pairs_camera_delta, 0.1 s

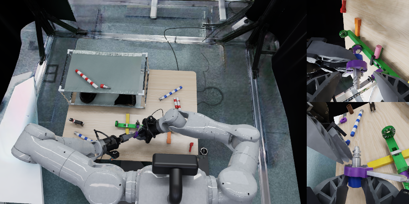R -80 182 1210, -75 36 55, 17 -69 70, 21. L -120 179 1195, 78 -22 59, -51 34 79, 48. Camera 1304, 0 -38 -92

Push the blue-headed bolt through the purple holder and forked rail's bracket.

R: rotation rx=+0.0 ry=+0.0 rz=+0.1 grip=-12 | L: position x=-6 y=+2 z=-5 rotation rx=-0.1 ry=+0.1 rz=-0.1 grip=+1
